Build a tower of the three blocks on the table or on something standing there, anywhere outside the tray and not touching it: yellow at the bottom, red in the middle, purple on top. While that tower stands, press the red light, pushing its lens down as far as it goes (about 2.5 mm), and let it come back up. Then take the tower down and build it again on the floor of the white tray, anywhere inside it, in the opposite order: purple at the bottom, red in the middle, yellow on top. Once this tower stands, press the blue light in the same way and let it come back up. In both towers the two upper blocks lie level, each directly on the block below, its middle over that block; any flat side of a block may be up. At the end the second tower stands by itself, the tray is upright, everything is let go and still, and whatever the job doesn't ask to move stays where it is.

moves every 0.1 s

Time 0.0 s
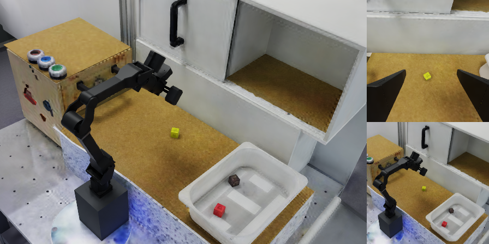C540 R501732561549568555576499434087

R505501497499502501500
R520505490498509503500
R539511478496518507500
R556517465495526510500
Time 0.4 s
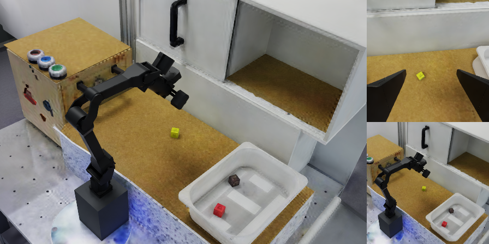C540 R512736555552573544564501423086

R565521451494532511500
R567527437494535513500
R564529425494537514500
R556529418495537513500
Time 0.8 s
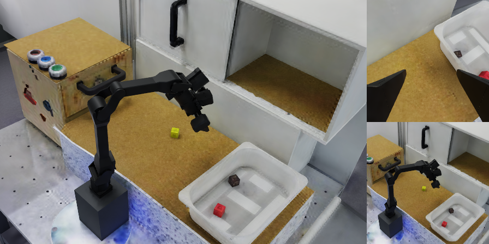C540 R535745533552584515526501404086

R545530419496535512500
R532527426497530510500
R520521441498522508500
R510513464499513505500
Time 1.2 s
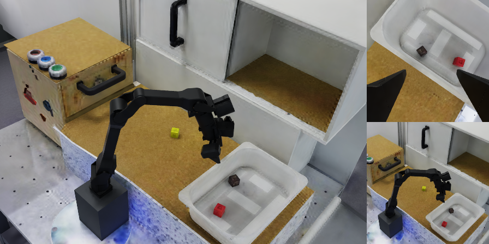C540 R549756503541591490484497401086

R504505485499505502500
R501500498
hold
hold
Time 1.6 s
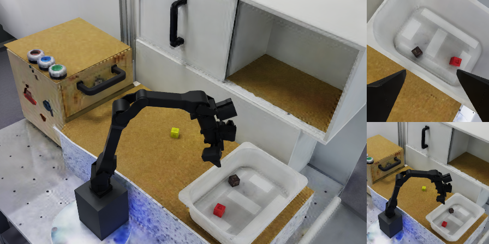C540 R550757499539591488480495402086

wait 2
R503507492500504502500
R508527471499512508500
R510550445498520515500
R505563430497524519500
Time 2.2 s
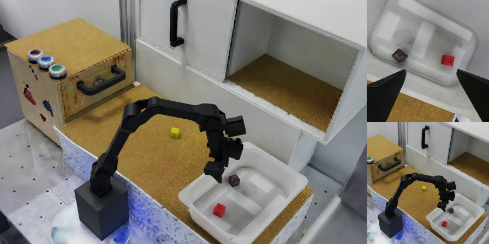C540 R552770485523595480463490408086

R498560434498523518500
R495541455499516512500
R497517481499507505500
R500504497
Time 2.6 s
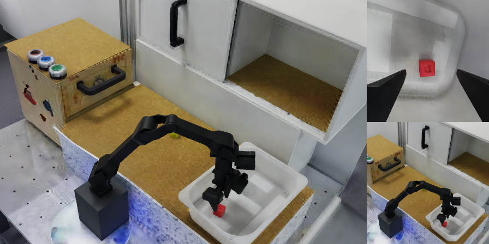C540 R551784469505597476448482416086

hold
hold
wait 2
R500505499500499500491
R499511499500499500491
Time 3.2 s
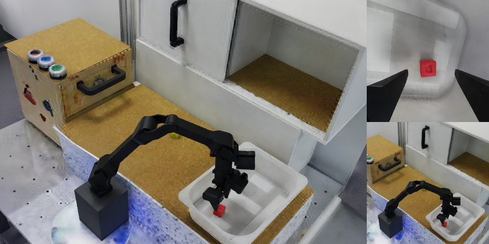C540 R551785470505597475449481416077

R499514500500499500489
R500513500500500500494
R500513500500500500488
R500513500500500500494
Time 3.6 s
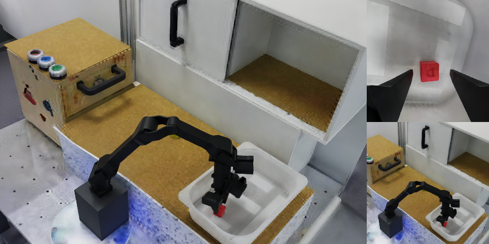C540 R551791469506597475449482416059

R500509500
R499508500500500500495
R500509500500500500489
R500509500
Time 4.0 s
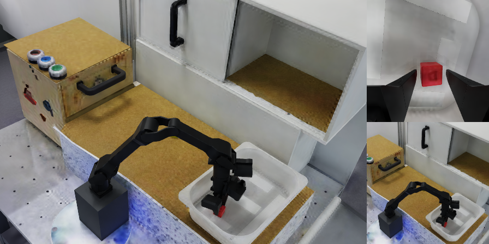C540 R551794469506597475449482416050

R500504500501500500468
R499502500500500501466
R499501501500500501482
R500500501500500500488
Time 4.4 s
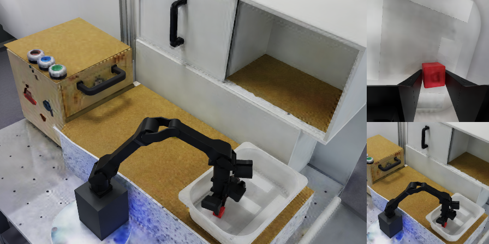C540 R551795469505597475449481416030

R500494500500500500488
R499489500500500500488
R500486500
R501485501
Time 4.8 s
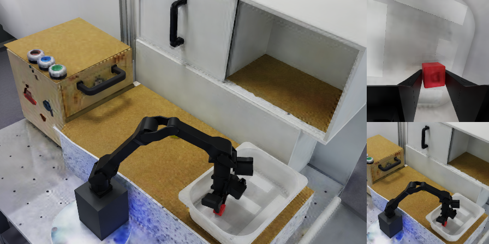C540 R551791469505597475449481416030

R500485501
R500485500
R500491500
R500497501
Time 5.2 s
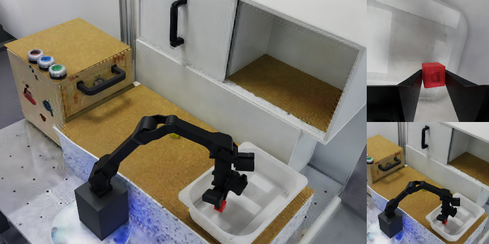C540 R551786469505597475449481416030

hold
hold
R502490505500497498490
R505465519500491492490
R505438533499484485490
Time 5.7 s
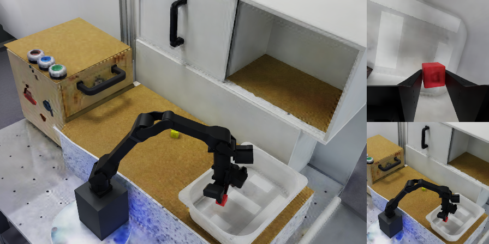C540 R552777474514596476455485412030

R500424541499480481490
R494430539499481482490
R493452527499487487490
R496480511499495495490
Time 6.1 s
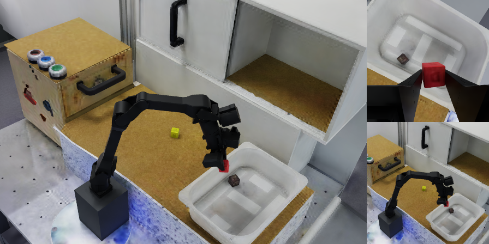C540 R551754487539590481473491404030

R498497502
hold
hold
hold
R500502507500497500490
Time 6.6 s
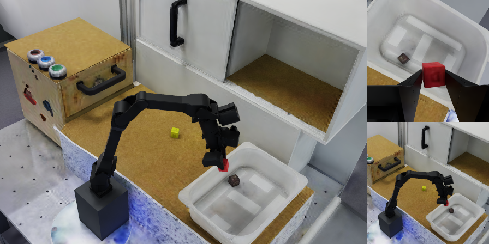C540 R551754487539590481473491404030

R499507525499488502490
R495515550497475505490
R488521572495464507490
R478527588494455507490
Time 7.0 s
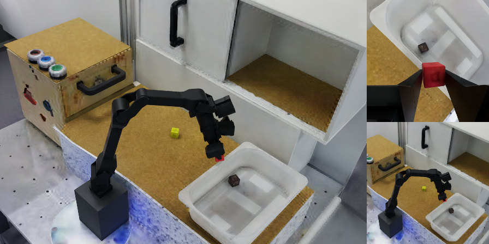C540 R548760509538592491511486402030

R466530596493449507490
R453531598493445507490
R443530591493445506490
R436529581493446505490
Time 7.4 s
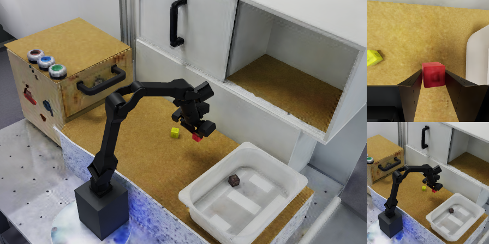C540 R531771542530595507570483430030

R434527566493451504490
R440522551495458502490
R452516535497468502490
R470510519498481501490
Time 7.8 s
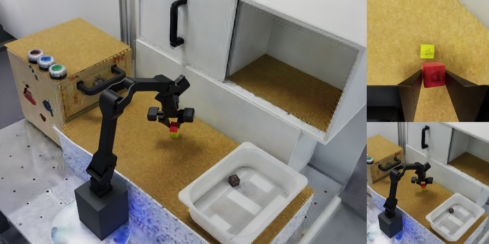C540 R506780565518597516598485486030

R488504506499493500490
R498501501
hold
hold
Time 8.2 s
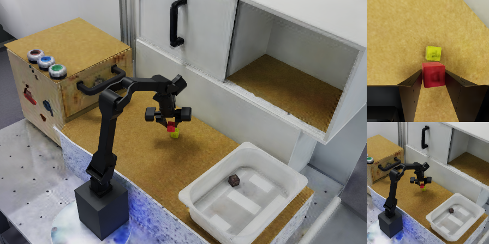C540 R504781565517597516598484489030

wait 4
R502501504500502500490
R505502508500505500490
R508503511500506500490
R508503511500506500490
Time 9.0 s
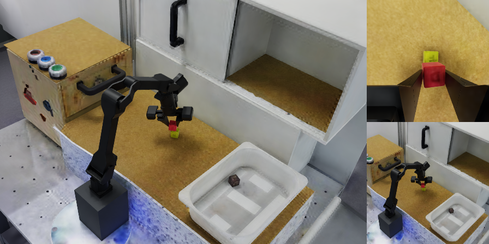C540 R506782569518597515597484483030

R507505510500504500490
R506507509
R506509508
R505510507
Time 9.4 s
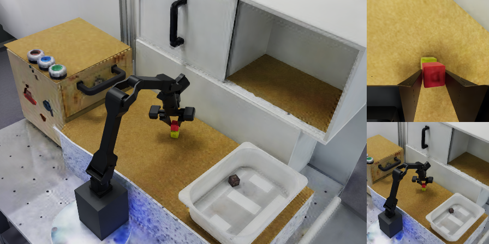C540 R509785572519597514597484480030

R503508504
R501506502
R500505500
R500505500
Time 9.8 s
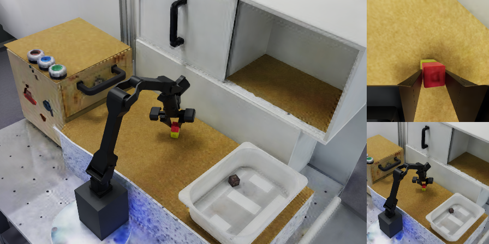C540 R509787572519597514597484480030

R500503500500500500514
R501501500500501500514
R500500500500500501527
R500498500500500500513
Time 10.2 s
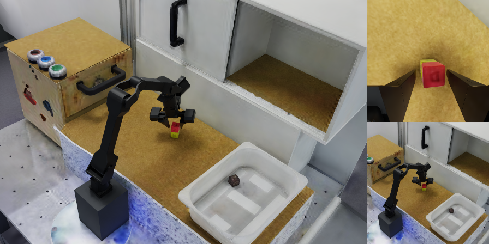C540 R509788572519597514597484480057

R500493499500500500507
R499488498
R499486497
R498486497
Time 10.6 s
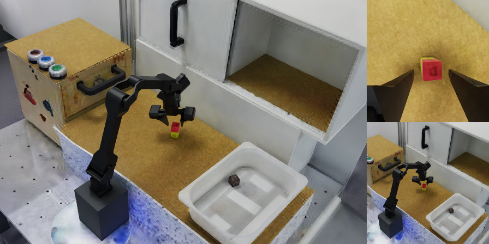C540 R509783572519597514597484480058

R497486498
R497486498
R496487498
R496487498
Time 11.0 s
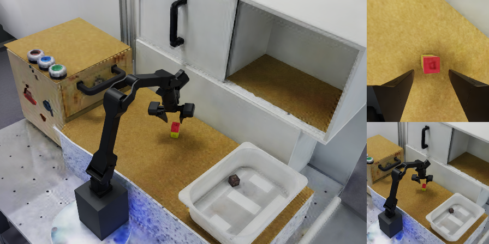C540 R508779571519597514597484480058

R497491499
R500497500
hold
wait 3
R502499500501502500500
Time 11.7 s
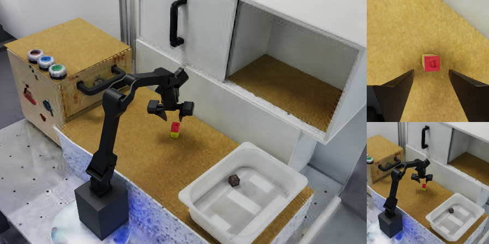C540 R507777571519597514597484480058

R508498497502507501500
R518496494503514503500
R528493489505521504500
R534492484507526505500
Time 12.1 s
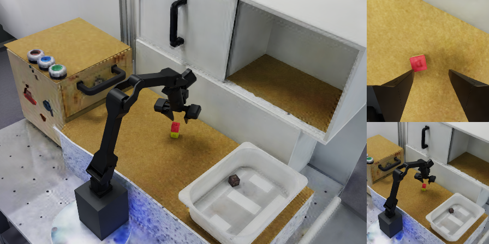C540 R513775568519597514592488463058

R540491479509531505500
R544489474510536505500
R548488467510539506500
R549488462511541507500
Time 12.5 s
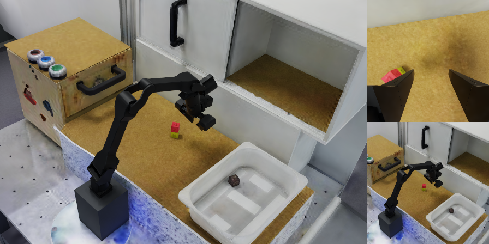C540 R534771556520597517558502419058

R548488457512542507500
R545488453512542506500
R542488449512542506500
R538489449512540505500
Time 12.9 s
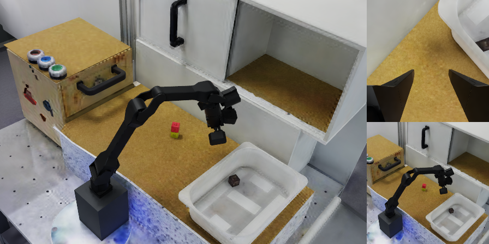C540 R552766537523595519502519402058

R533490450512537505500
R527491451511533504500
R521493457509528504500
R516493464508523503500
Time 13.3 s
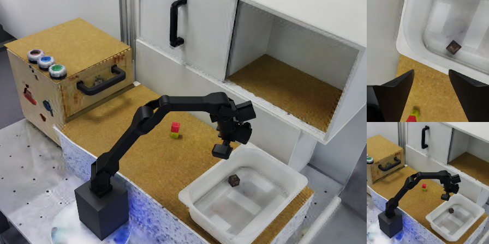C540 R562763520527594520462530412058

R511495474506517502500
R506497484504511501500
R503499494501504500500
hold
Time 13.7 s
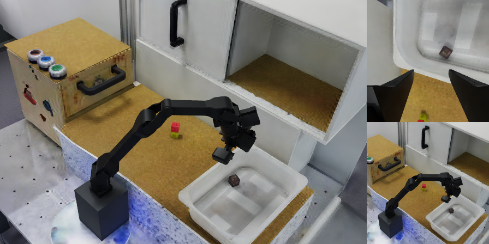C540 R565762512528594521447533422058

hold
hold
hold
R505522491503506506500
R510563472509517516500
